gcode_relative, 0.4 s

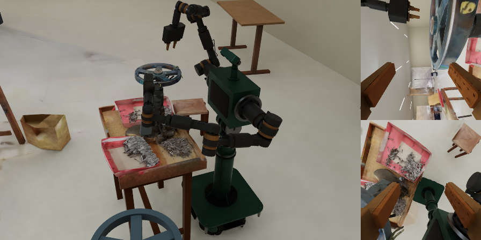R 277 -332 497, 11 -24 -97, -92 -39 -1, 46. L 518 24 479, -28 -96 0, 5 -2 -100, 55. Camera 872 1473 1243, -28 -78 -56, -94 34 0

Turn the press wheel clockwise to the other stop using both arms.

M2
